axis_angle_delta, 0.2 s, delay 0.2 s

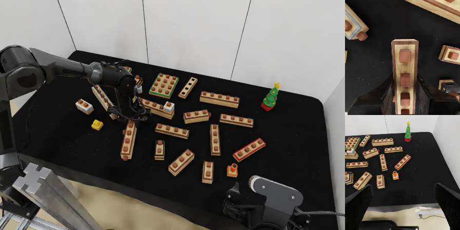R 96 -311 250, 83 0 -56, -1 -100 -1, 101. L 303 109 65, 0 1 -100, 27 -96 0, 31. Camera -133 -193 736, 60 20 -77, 32 -95 0

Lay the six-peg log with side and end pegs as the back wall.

right position: 0.0 0.0 0.0
left position: -0.1 0.8 1.1; rotation: 0.02 0.01 -1.00 20.7; gripper: 0.0
